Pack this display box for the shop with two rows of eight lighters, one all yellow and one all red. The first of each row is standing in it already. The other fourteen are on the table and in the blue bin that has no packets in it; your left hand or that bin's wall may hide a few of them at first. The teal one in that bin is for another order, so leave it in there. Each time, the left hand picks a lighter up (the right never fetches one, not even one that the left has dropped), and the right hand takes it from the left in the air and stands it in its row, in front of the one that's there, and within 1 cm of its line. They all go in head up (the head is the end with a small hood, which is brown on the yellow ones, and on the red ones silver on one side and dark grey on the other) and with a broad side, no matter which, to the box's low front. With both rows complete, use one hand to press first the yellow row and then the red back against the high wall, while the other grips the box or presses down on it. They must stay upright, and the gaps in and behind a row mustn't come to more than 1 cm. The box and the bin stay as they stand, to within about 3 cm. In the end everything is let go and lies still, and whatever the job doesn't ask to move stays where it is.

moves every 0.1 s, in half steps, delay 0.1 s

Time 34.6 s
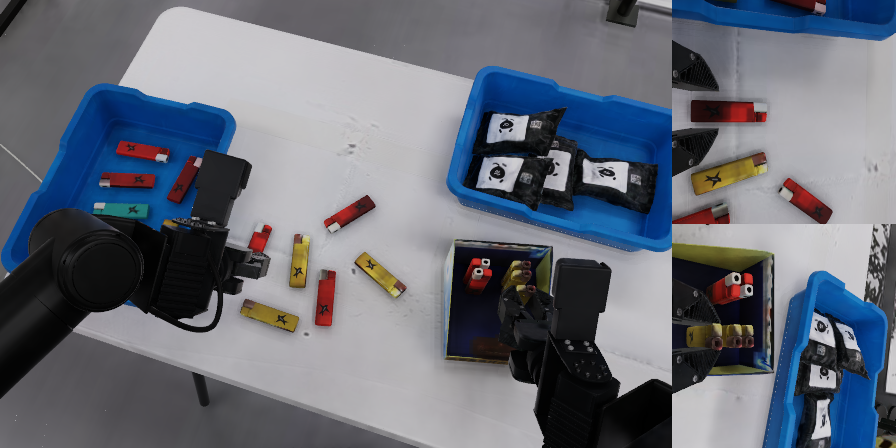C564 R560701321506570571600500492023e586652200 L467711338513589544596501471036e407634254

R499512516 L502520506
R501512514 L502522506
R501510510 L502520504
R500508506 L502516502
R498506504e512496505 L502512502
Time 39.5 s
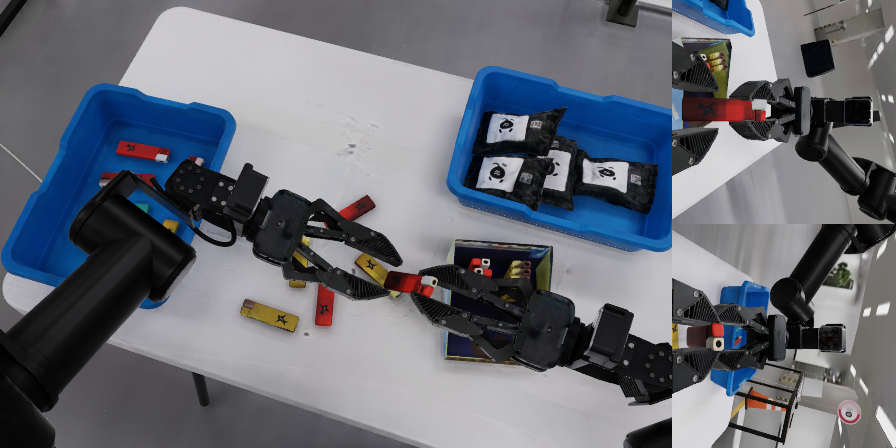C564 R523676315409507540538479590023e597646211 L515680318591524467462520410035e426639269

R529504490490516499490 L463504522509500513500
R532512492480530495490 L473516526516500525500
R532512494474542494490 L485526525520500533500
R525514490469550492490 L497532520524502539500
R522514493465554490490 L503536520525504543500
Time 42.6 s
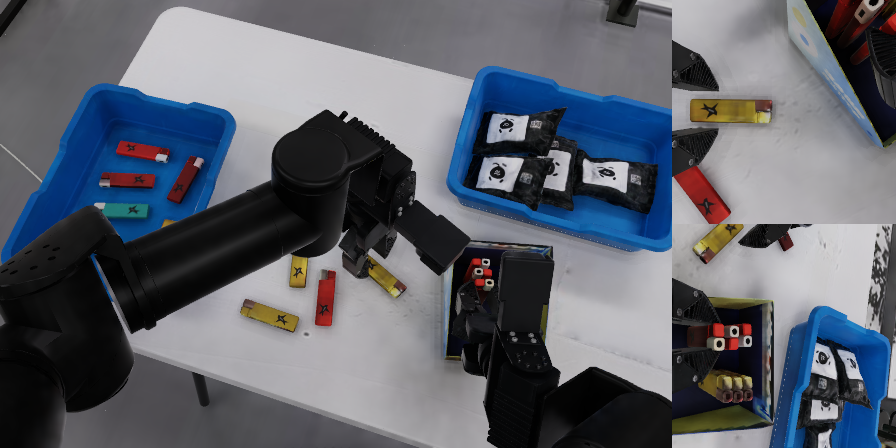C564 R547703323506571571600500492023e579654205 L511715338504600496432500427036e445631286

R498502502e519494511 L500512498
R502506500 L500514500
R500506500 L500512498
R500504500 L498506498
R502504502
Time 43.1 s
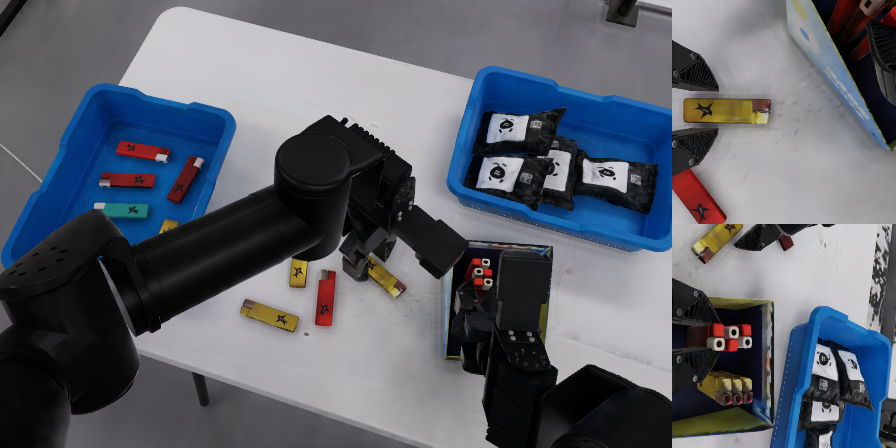C564 R547703324505571571600500492023e582653206 L511717338504600496432500427036e446631286

R500506500e517494509
R500508500e519492509
R502508502
R500506500
R502506500
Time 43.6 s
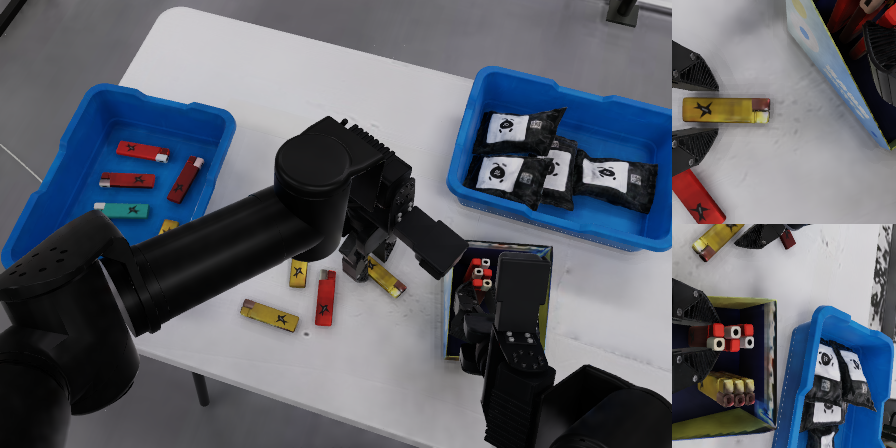C564 R547705324505571571600500492023e584652207 L511718338504600496432500427036e446631285

R502506500
R500508500
R500510498e512494507
R500510496e512494507
R500500500500500500490
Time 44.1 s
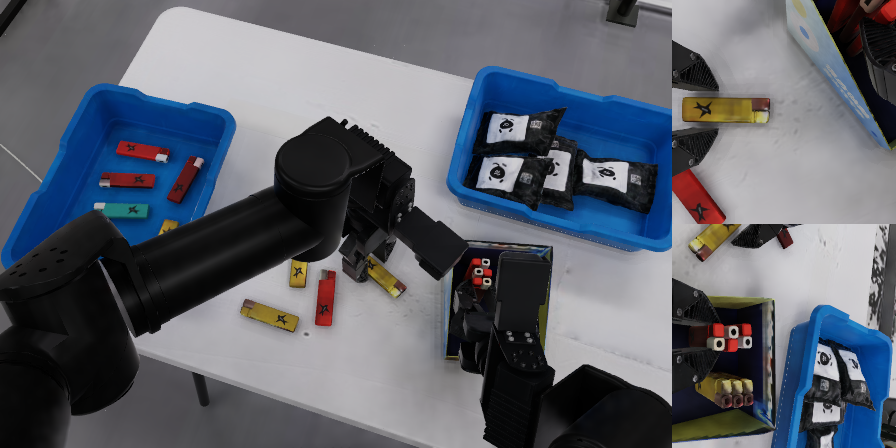C564 R547705324505570571600501492023e585652208 L511718338504600496432500427036e446631285

hold
hold
hold
R500502500500500500514 L500500500500500500475
R500502500500500500508 L500500500500500500475
R500500500500500500505 L500498500500500500481
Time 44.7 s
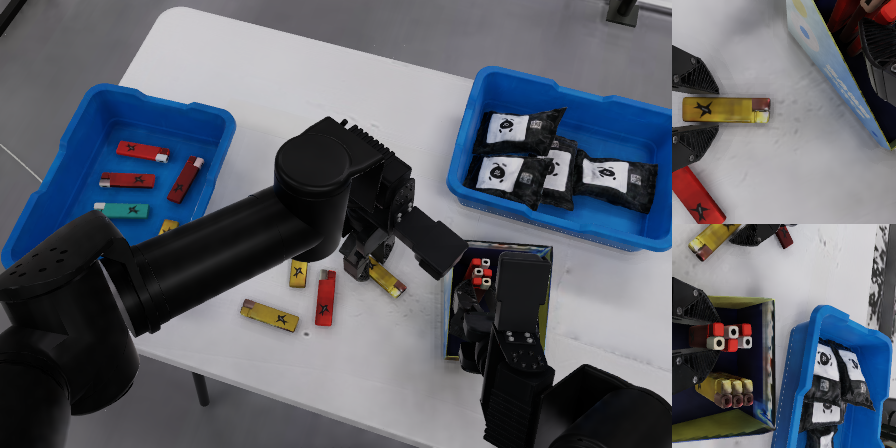C564 R547705324505570571600501492028e585652208 L511718338504600496432500427027e446631285

L500498500500500500490
R500492494 L500488500500500500490
R499486488 L502476500500500500490
R499472478502498500500e523494487 L506460496500498492490
R498462470502494500500e529492482 L510448493497496484490
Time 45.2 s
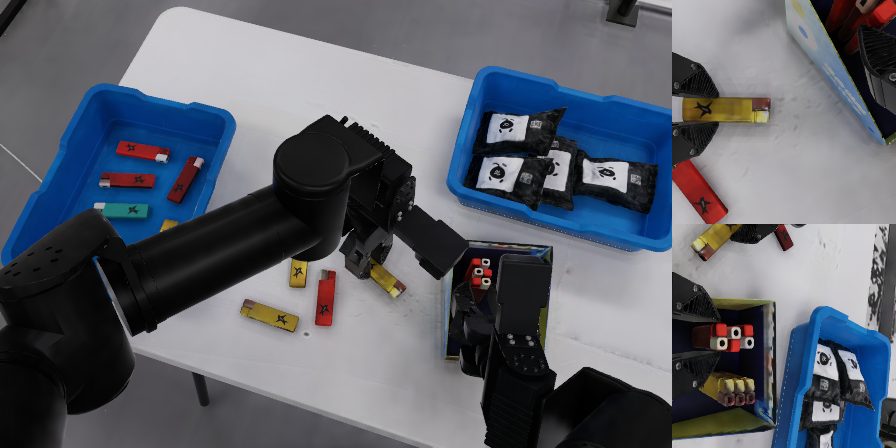C564 R546703322505570571600501492031e587651206 L511715337505600496432500427023e444631285

R496454472508480500500 L513446483494494472490
R494452474514470501500 L519446475492492462490
R497454476522456503512 L518450469490490459490
R491454479526442504512 L522450467489490455490
R499458478526440500509 L522452467487490455490
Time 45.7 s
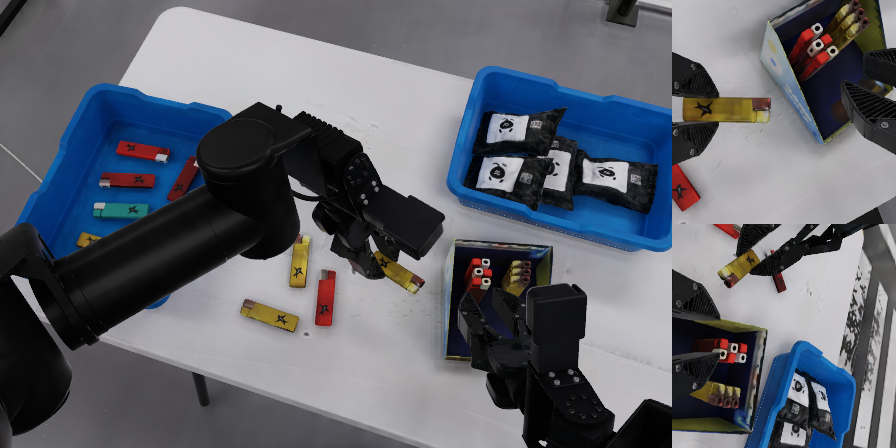C564 R544692316482560578598503521036e603644199 L515702331534593490439514422023e431632280

R497456480528440500500 L520452467483490455490
R497458480528438502500 L520450467481492457490
R501464482526438502500 L518452469481492457490
R505464484528440502500 L520452469479494457490
R505464486528442502500 L516456469476494459490
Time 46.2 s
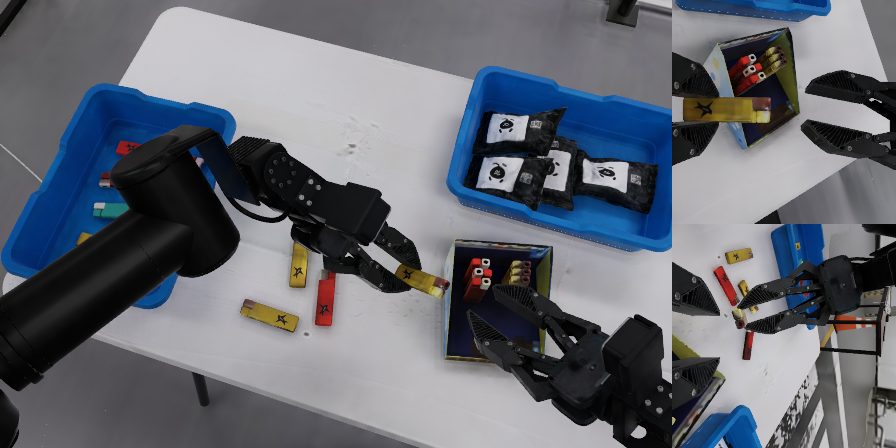C564 R541679310436538566569493572042e619631195 L522689322570569480453524415023e421634271

R500474492522450501500 L520462473478494463490
R490478503520460501500 L525470474482496469490
R477490511514474501500e470528536 L529486480487496481490
R471502518506488500500e470528530 L529498486491498488490e523524485
R473502516 L523504491496500494490e521518489
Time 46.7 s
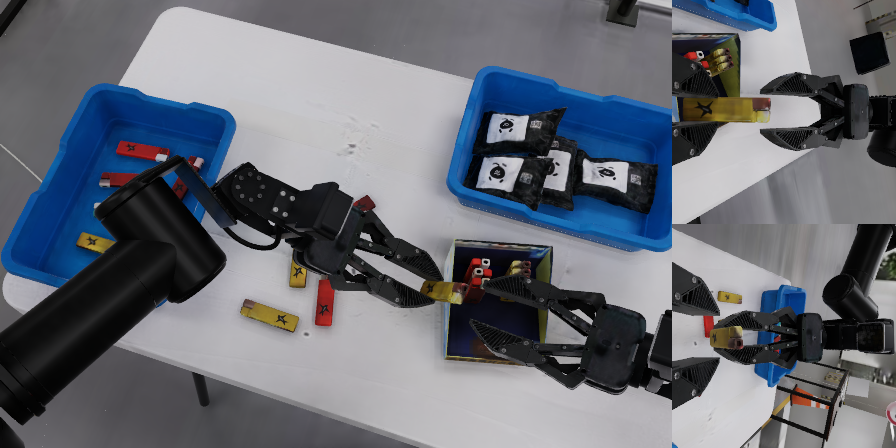C564 R538674309414528543539480590042e617632203 L528682315585545474461521410023e422639266

R481504513 L518506495
R488504507 L508502502
R496502502 L504500502
hold
hold
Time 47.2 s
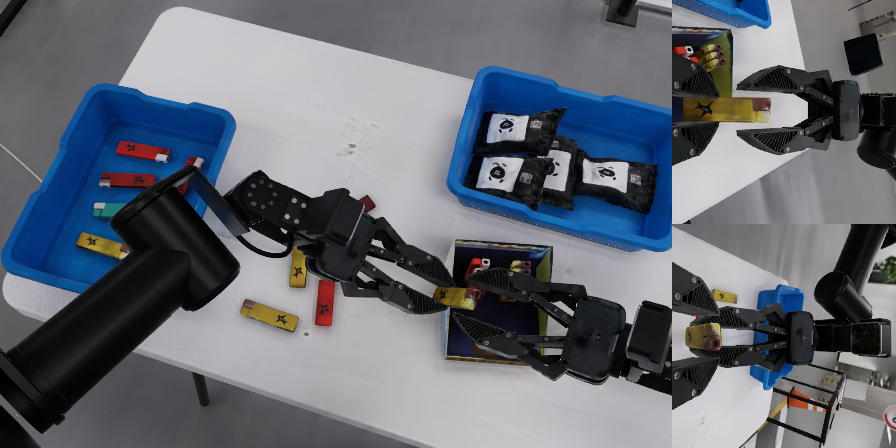C564 R534675311414527543538479590042e614635206 L531682314586543473462520410023e425641264

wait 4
R502498500500500500470
R504500498500500500470
R504500498500500500478
R502500498500498500490
R502500498500498500490 L500500500500498500515
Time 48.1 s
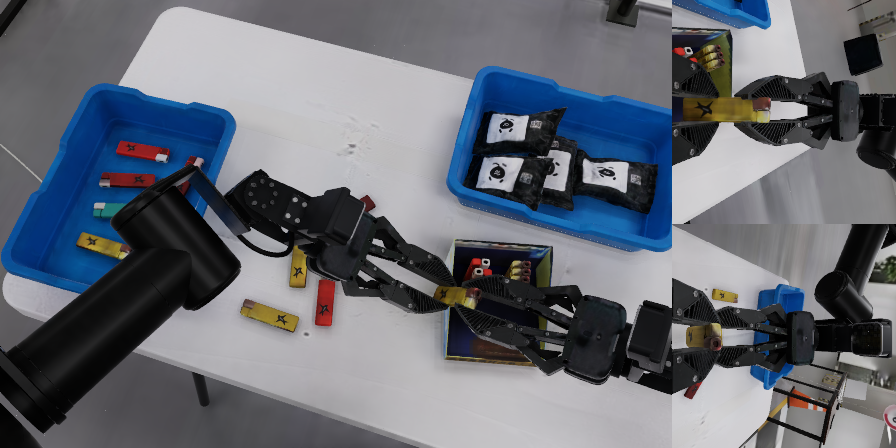C564 R535675311414527543538479590023e614635206 L531682314586543473462520410023e425641265

R502500498500500500490 L498500500500498500515
R508498496 L486494505500500500512
R514496493 L478488507502500500505
R524496493496508500490 L467490520500494504500
R530498492494516500490 L460494526498488508500
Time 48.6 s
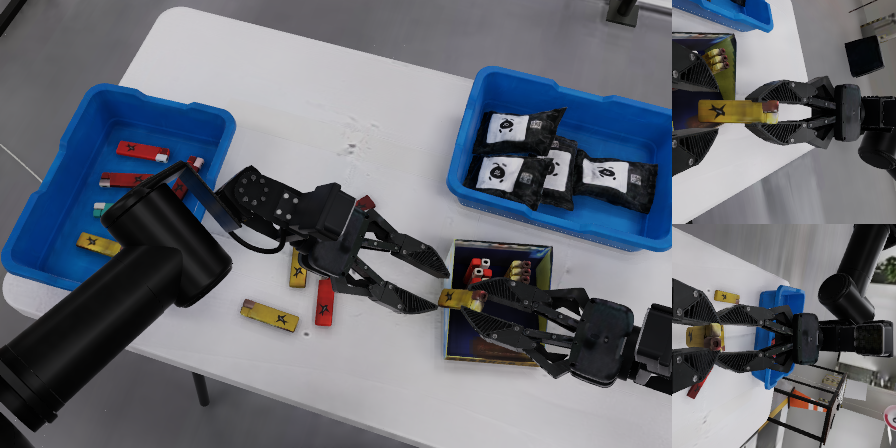C564 R537675310414528543539480590023e615634204 L528681315586544474463520409036e423640264

R532508494486530497490 L462508542497478516500
R530514498480544497490 L469522550495472524500
R526516496476550497490 L477530553496468528500
R524522499474554496490 L481532559496464528500
R522520499474556496490 L483532559496462528500
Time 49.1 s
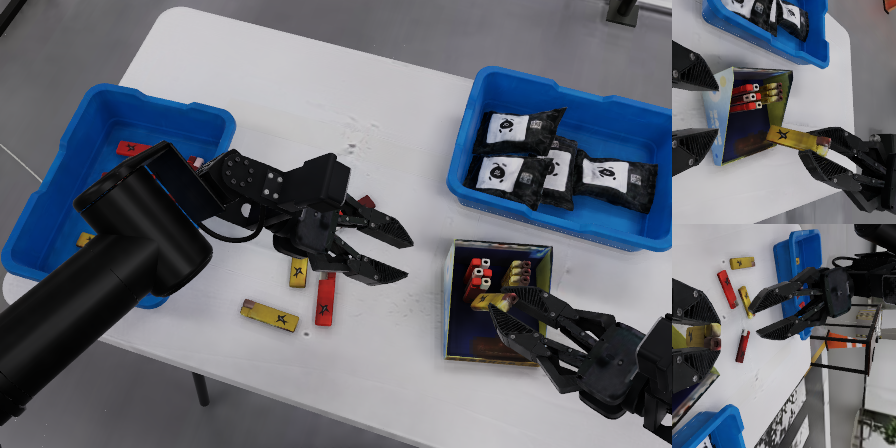C564 R547679311437539567570492571023e619630194 L519687328580560493483511402036e418637265

R520520499474556496490 L483534557494462528500
R520518503474556496490e458546497 L485534555491462525500
R520516505474556498490e438562508 L487532559489462525500
R522516507476556499490 L485534557489462525500
R525520509476556497490 L486532561489462523500
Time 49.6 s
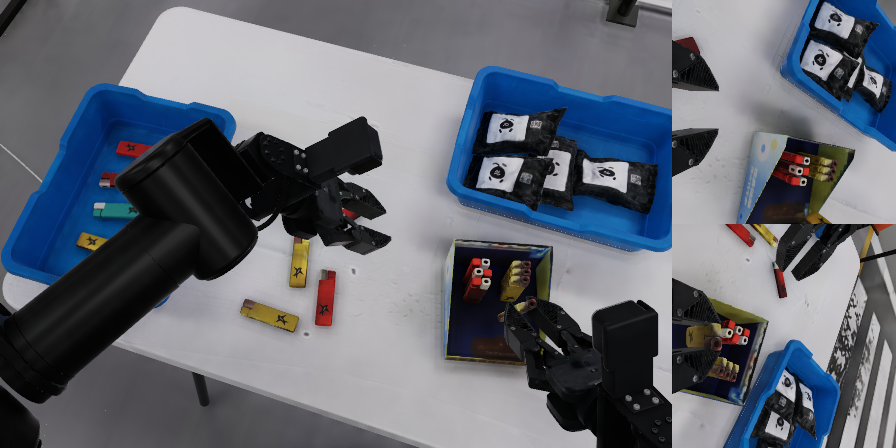C564 R555686311480561577597501525023e611638192 L513697344560579513518502402036e426638270

R519530517480544497490 L483536559487460523500
R515540523486534499490 L485534559487460525500
R514552529492520498490 L489536551489466521500
R504558530496508500490 L491534545491470517500
R503546524 L492532529493480512500
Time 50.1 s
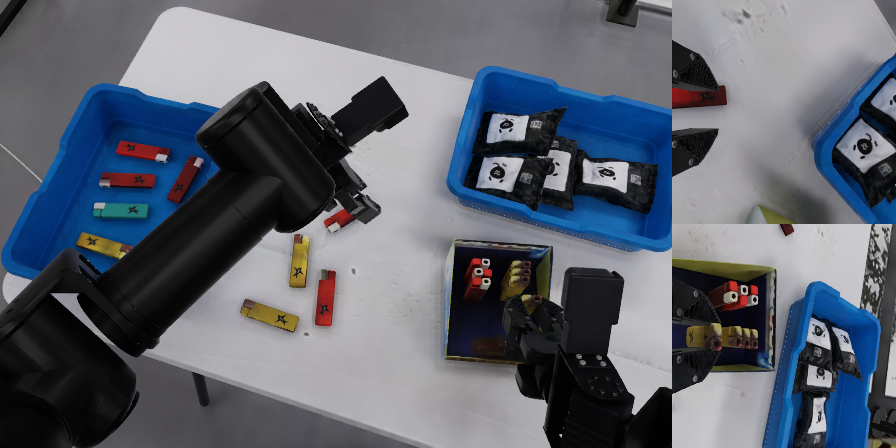C564 R559696316505571570600499493023e595649199 L509707359537591521550500414036e444637279

R497534516 L499524518496490506500
R499516510 L498514508498496504500
R498504504 L500504502
R498498504
hold
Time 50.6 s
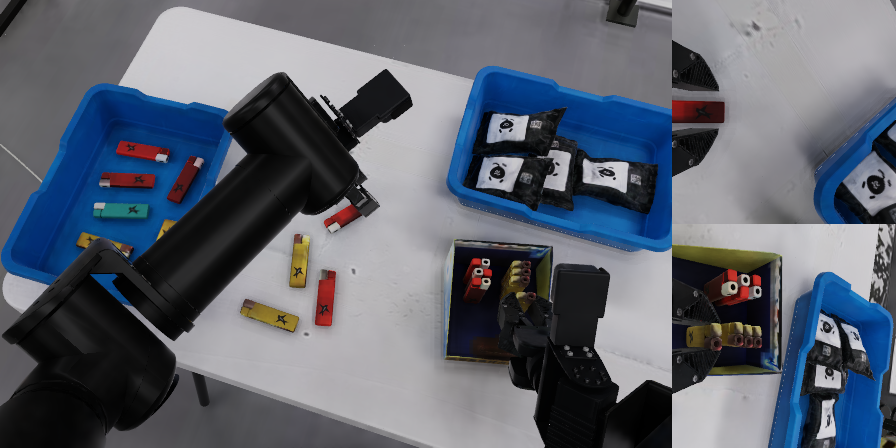C564 R559701319506571570600499493023e593649202 L508711362531593521557500418036e451635282

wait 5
R500504504 L502506498
R500508508 L502512498
R500506506 L500510498
R500504504 L498510500
R502506506 L500512502
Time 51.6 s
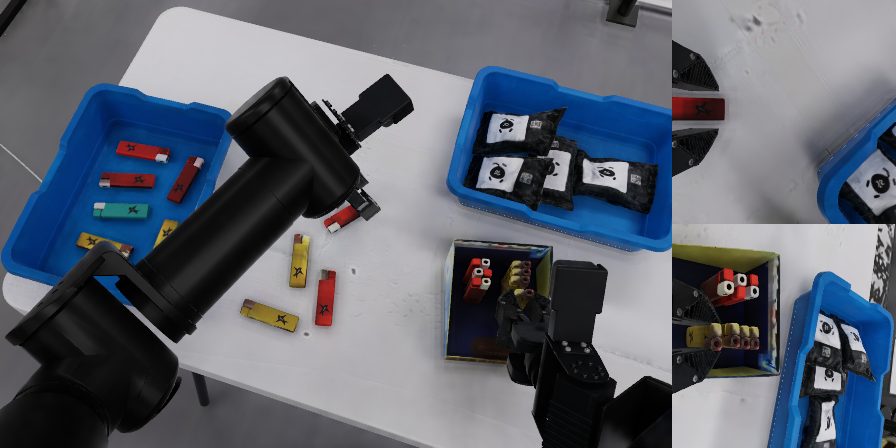C564 R559702320506571570600500493023e593649203 L508712362531593521556500417036e452636282

R502506506 L500512500
R500506506 L500512502
R500506508 L500512504
R500506506 L500508502
R502504502 L500508504
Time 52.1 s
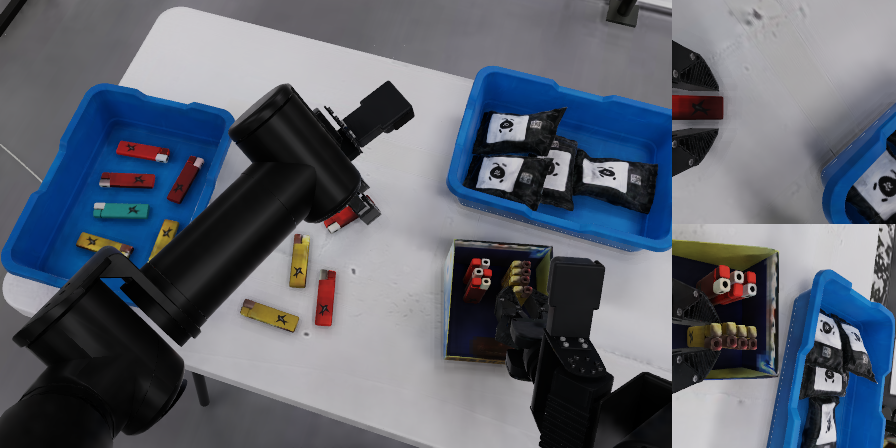C564 R560704322506571570600500492023e593650204 L509716362531593520556500417036e453636282

R500504500 L500512504
R500504500 L498508504
R500506498 L498502504
R500506500
R500504498 L500498504
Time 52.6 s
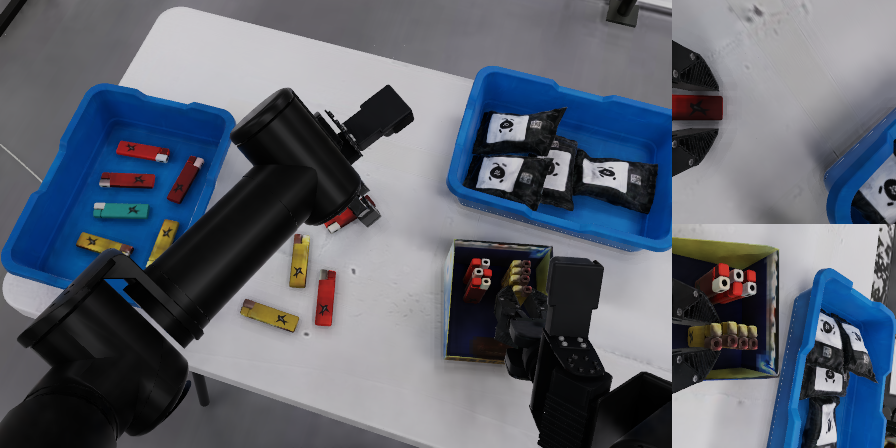C564 R560705322506571570600500493023e592650204 L509717362531593520556500417036e454636282

R500504498 L500498504
R500504498 L500498504
R500504496
R500500500 L500500500
hold
hold
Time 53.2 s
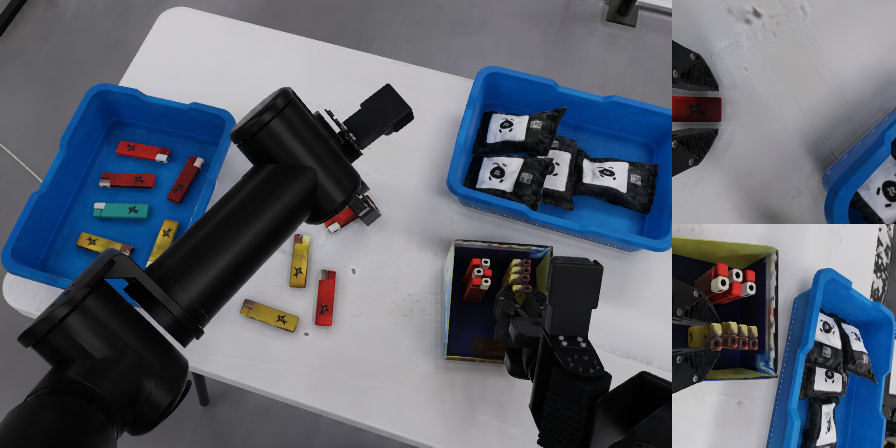C564 R559705322506571570600500493023e592650204 L509717362531593521557500417036e454636282

hold
hold
R500500500500500500514 L500500500500500500475
R500500500500500500508 L500498500500500500475
R500500500500500500505 L500498500500500500481
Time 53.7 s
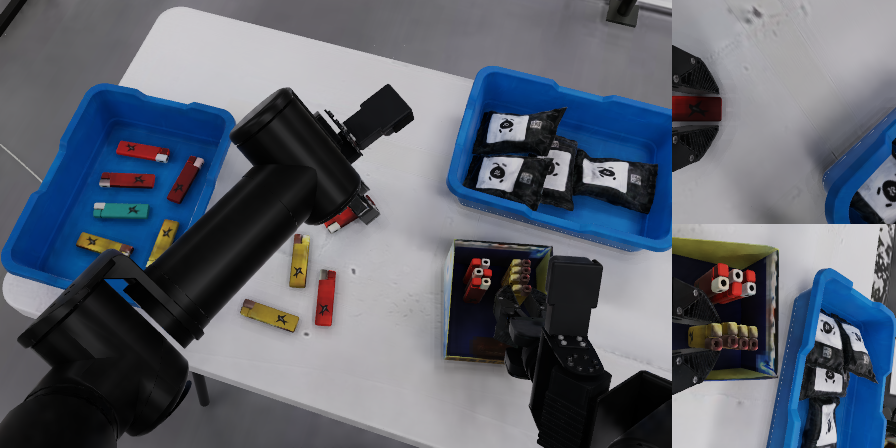C564 R559705322506571570600499493028e592650204 L509717362531593521556500417027e454636282

L500498500500500500490
R500492494 L498490498500500500490
R499484488 L496478498500500500490
R499470478 L497462490501494490490
R498462472502498500500 L501452482505486480490
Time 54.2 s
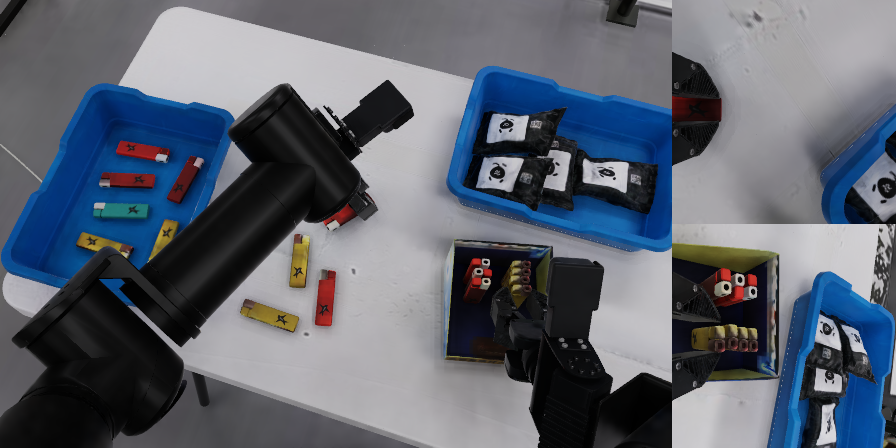C564 R559703320505571570600500493031e593649203 L509714362532592521557499418023e452638279

R492458472508490496500 L504454472510476465490
R488458475510484491500 L512456461513468451490
R477460477513474489512 L511462451513460443490
R471462484515468487512 L511462449512458439490e500564338
R469464484517466485509 L511464445501460442490e512540361
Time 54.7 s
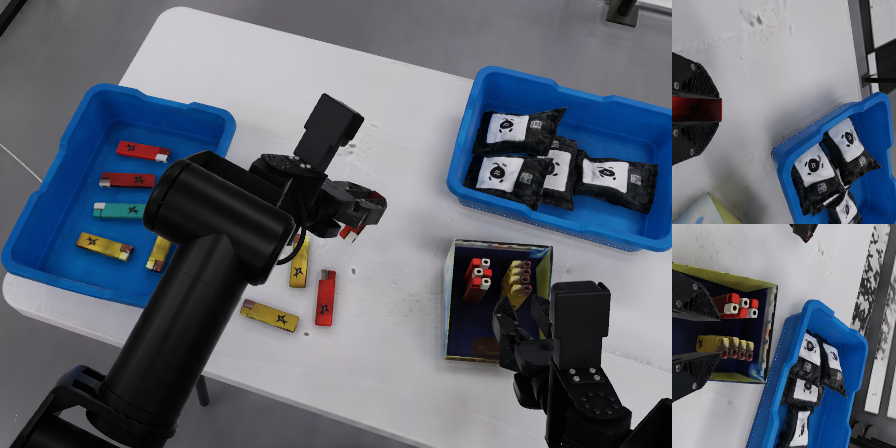C564 R556693315499565576600493507036e600646197 L512701354556571543573482434022e447651256

R467460488519464487500 L505464446487464445490
R467464486517464487500 L513456447471470446490
R469462486517466485500 L511456447459476448490
R467462486517466485500 L511452453451480453490e494500500
R467462486517464485500 L505460454445484459490
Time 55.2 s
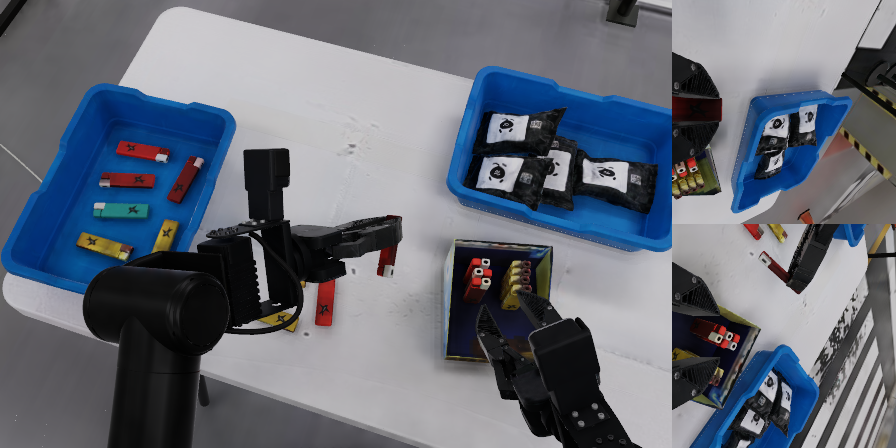C564 R547682311480553583589475537042e613637196 L517689339573550546566431470022e454657235

R469464486517464485500 L509460453434488466490
R469464486517466485500 L511458453426490470490
R469464484517466487500 L513452451414496477490e487492555
R469462484517464487500 L513452445403500480490e465488556
R471466486517466485500 L512454435389504485490e451486559
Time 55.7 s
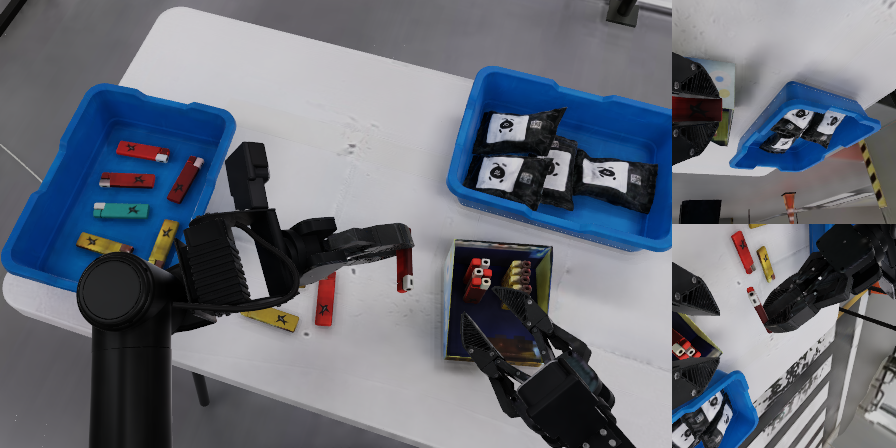C564 R540674308462544581572459556042e620629196 L520683332579552533554416505023e452656241

R471464486517466485500e516478499 L513462423377510485490e451484557
R469472492515470487500 L519474415381514487490e459484551
R472480504513476491500 L523482416395516490490e467484544
R473496516508486494500 L531496444436512496490
R473506524504492496500 L533506474474506500490
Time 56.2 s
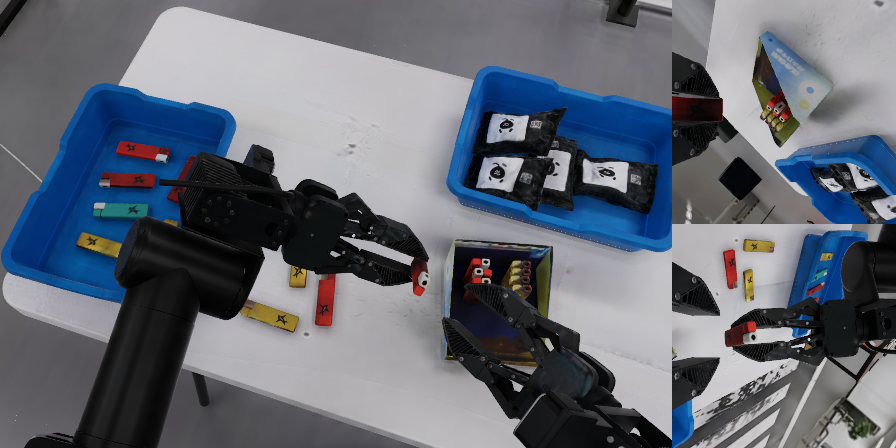C564 R532667307446539575550444566042e623625198 L523675320584553489547438563023e445654250

R477508521 L527508488492502498490e481494513
R485508519 L522508495e465490514
R492506508 L508510496
L506502496
hold
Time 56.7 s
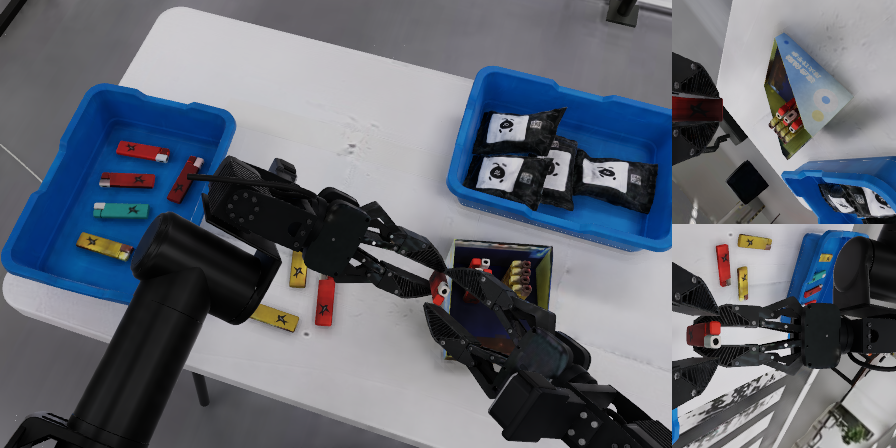C564 R528669311445539574548442566042e620628202 L528677317584551484548442566023e441652252

hold
hold
R500500496500500500470
R500500496500500500470
R500500496500500500478 Le479492509
R500500498500500500490 Le479492509
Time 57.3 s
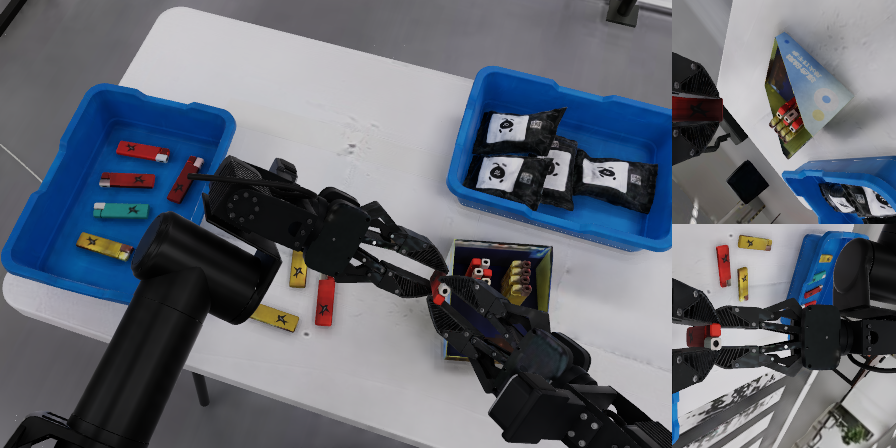C564 R528669311445539574548442566023e621628202 L528677317584551484548442566023e441652253

R498500498500500500490 L498500500500500500515
R500500498500500500490 L498500500500500500515
R504498494 L488494503500500500512e461484514
R509494489 L478488503500500500505e447480517
R513494485498506502490 L450490509500498508500
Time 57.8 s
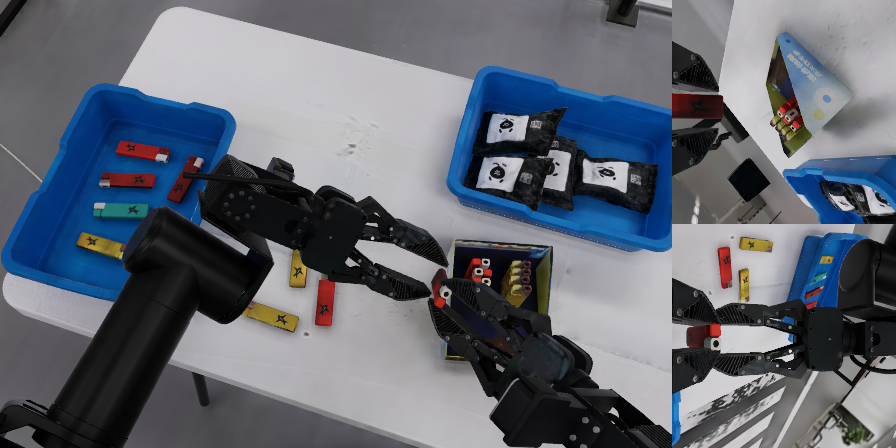C564 R528669310445539574548442566023e621628201 L526676318585551484547442567036e435650254

R519494485494510504490 L433490512501496512500
R519506489488518509490 L405504522501490522500
R522512499487528513490 L389516527502484530500e418462495
R516520501485534515490 L379526527502482538500e409452493
R514522505483536515490 L375532525502482540500
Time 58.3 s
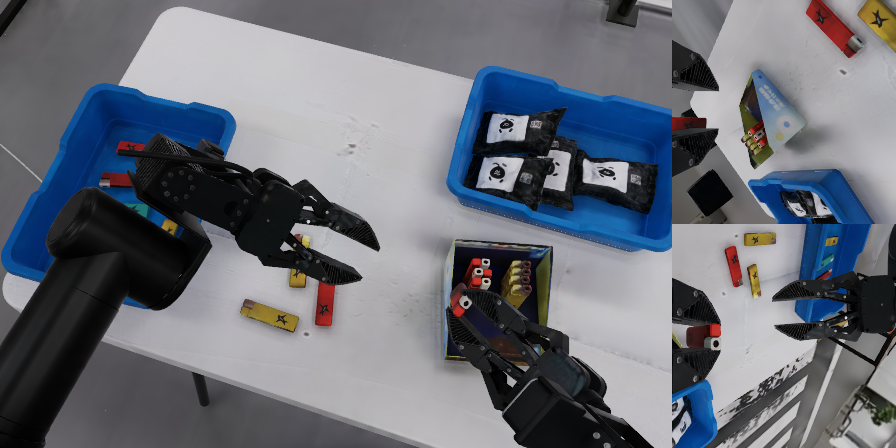C564 R534671308455542579563452561023e620629197 L504677323574566491551451571036e420644254

R512522505481536517490 L377534525502482540500
R514520507483536517490 L377534527500480540500
R516522507483536517490 L377532527500480540500e436440504
R518524507481538517490 L377532527500480540500e434432508
R521526509481538517490e425556488 L375534523501482542500
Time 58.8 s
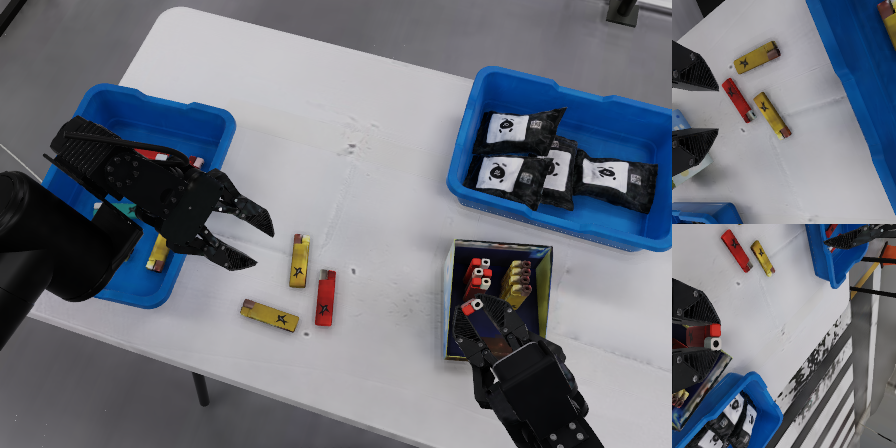C564 R538677309476551582586472542023e609640195 L471686332546589504552470580036e405633253

R521526509481538517490e417554489 L381536521500482540500
R520528507481540517490 L379536523500480540500
R521528509481538515490 L377536525499478542500e471448522
R520530507481536515490 L377536525499478542500e478448529
R523530509483538515490 L373532528501480544500
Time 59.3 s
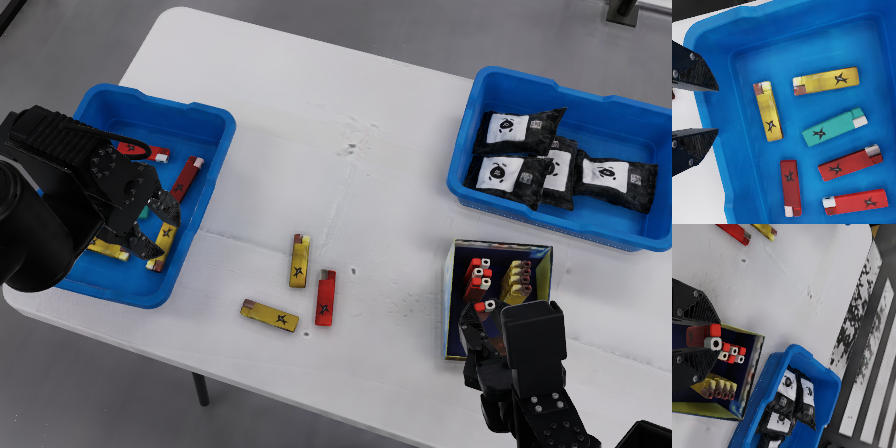C564 R543684310496563577599491513023e589651194 L439694339508599509543488589036e398623256

R517540515485530513490 L383538523500480540500
R511548519487522511490 L391540523500482536500
R512554525492514506490 L419548517500486526500
R506556532498506504490e515496523 L441552512499490518500e515506523
R503548524e525494523 L468546506498496508500e509498517
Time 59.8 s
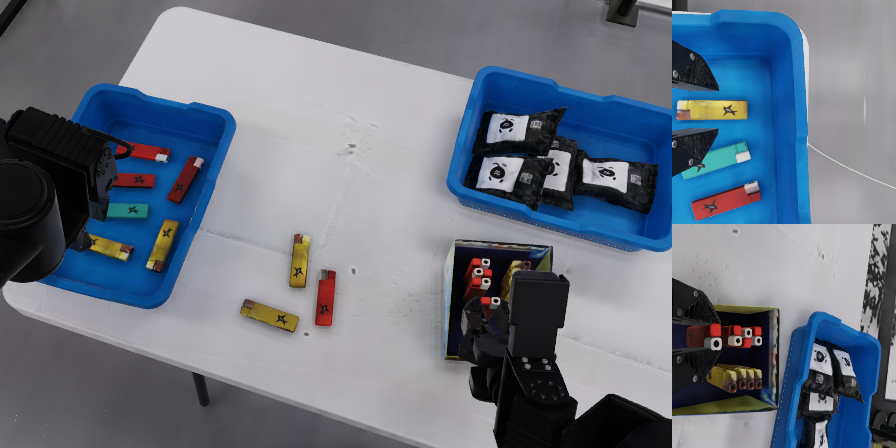C564 R546695315505571571600500493023e576655197 L413705345476597508530499595036e400622261

R503536518 L482534503
R501516510 L492518502
R500504504 L496506500
L494500502
L494500500
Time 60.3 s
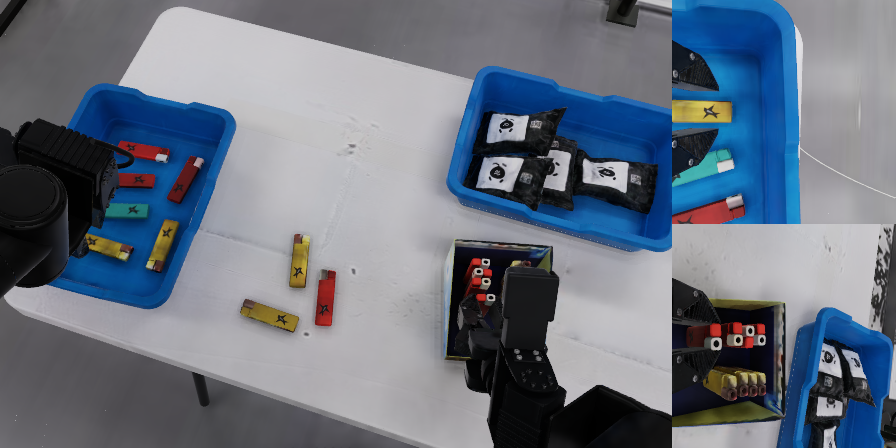C564 R547701318505571570600500493023e579655200 L410710345474596507529501596036e402623263

L494500500
L496500500
hold
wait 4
R500506506 L498508502
R501510510 L496514504
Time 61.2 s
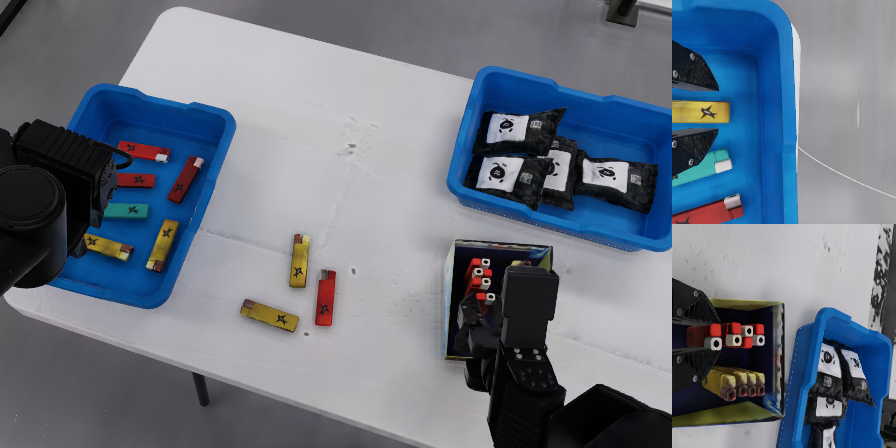C564 R547701319505571570600500493023e579655200 L410710345474596508529500596036e402623263

R501512512 L496520502
R501510514500502500490 L496520502
R501510510e515494517 L498520502
R500508506e523494515 L498516502
R508508502 L498512502e500494508
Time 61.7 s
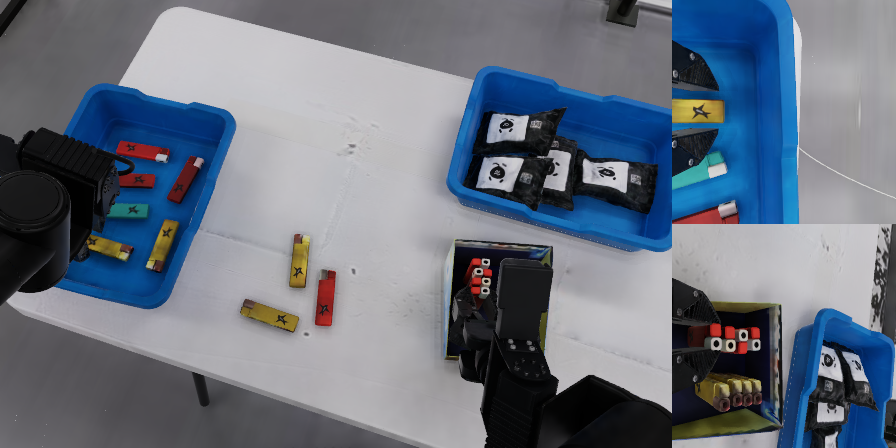C564 R546704321505571570600501492023e579654203 L409715346474596508529500596036e403624264

R504508500 L498508502e498492508
R504508498498500498514 L496500502500500502475
R504508496498500498508 L498500502500500502475
R504506496498500498505e518494505 L498500502500500500481
Re520494507 L498500500500498500490
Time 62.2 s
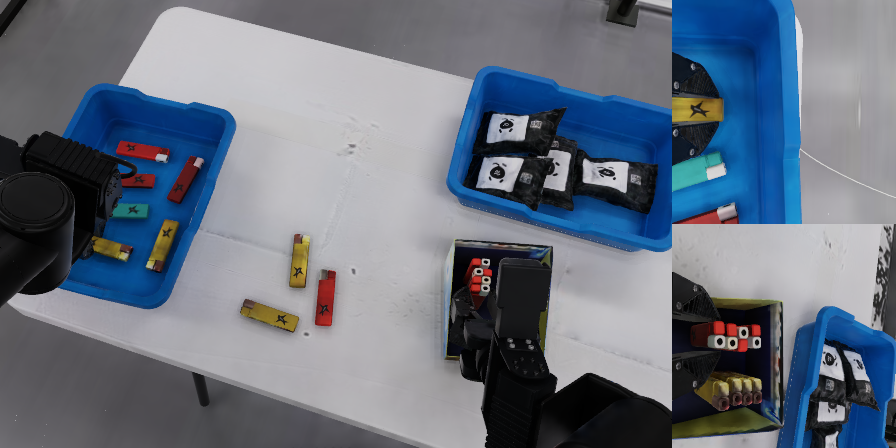C564 R546705322505571570600501492031e581654204 L409717346474596508530500595023e403623265

R508494494 L500488500500498500490
R503486486 L502476500500500500490
R499472478 L506456502e478470501
R498462472502498498500 L508444500e474462500
R490458473508488496500e537490482 L532440496501506490490
